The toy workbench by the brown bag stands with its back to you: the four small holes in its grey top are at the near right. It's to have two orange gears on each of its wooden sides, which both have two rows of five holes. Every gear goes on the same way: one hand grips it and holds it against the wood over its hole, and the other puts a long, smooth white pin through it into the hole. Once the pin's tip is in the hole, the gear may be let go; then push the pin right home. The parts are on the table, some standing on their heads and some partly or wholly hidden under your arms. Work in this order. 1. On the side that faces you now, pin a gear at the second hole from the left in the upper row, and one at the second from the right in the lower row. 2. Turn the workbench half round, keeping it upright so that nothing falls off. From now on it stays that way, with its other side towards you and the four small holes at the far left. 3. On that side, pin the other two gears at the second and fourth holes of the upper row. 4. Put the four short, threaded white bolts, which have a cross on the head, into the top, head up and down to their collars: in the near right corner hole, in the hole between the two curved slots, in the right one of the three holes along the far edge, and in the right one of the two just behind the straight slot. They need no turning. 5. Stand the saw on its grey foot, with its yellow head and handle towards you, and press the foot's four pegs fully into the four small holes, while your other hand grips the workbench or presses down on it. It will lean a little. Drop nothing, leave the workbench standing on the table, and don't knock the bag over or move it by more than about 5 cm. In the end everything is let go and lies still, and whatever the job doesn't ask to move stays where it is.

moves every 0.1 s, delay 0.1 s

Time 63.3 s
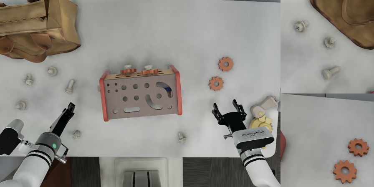C597 R574697217488579561598500520062e614614126 L446677217506592539571469563026e398571172

R498502498 L490513496501516507500
L492513498502516507500
L493513497501516506500
L494512497501514505500e493511492
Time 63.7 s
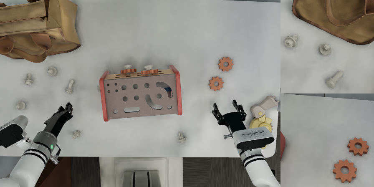C597 R574697217488579560598500519062e613616125 L442681216506591540587475542026e396574170

L495509499501510504500e492513490
Re495506495 L495510496500507503507
Re495506495 L497508497500506502507
R499501498 L498506498501506502500
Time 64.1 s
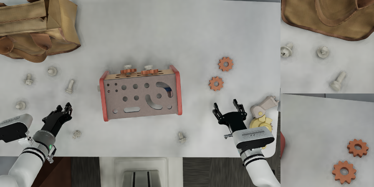C597 R574697217488579561598500520062e612617124 L440685216507591541594480528030e394578167

L498506498501506503500e496509494
L498507497500506503500e496511493
L497507497500505502500
L498505498
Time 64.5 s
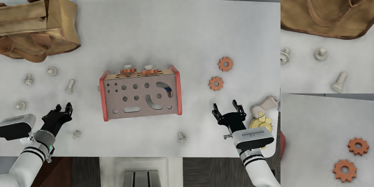C597 R574697217488579560598500519062e612617124 L439687216507591541597484519032e393580166

L500502498
L500502498
L500502498
L500501498
L500501498
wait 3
L497508499500508503500
R500501500 L494515498501515506500
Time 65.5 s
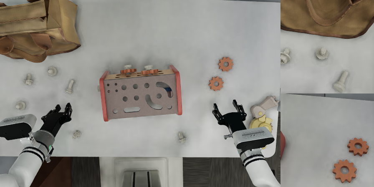C597 R574697217488579560598500520062e612617123 L438688215508591541598485515032e392581165

L495509500501508503500
L497508500501508503506e496510492
L495509500502511505506e495512491
L494511497501508504500
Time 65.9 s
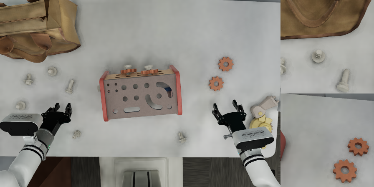C597 R574697217488579560598500519062e612617123 L436692215508591541600492498036e392583164

L497506500501505502500
Re496505498 L498504501501504501500
Re495506497 L497505500501505502500
L496506500500506503500e497508493
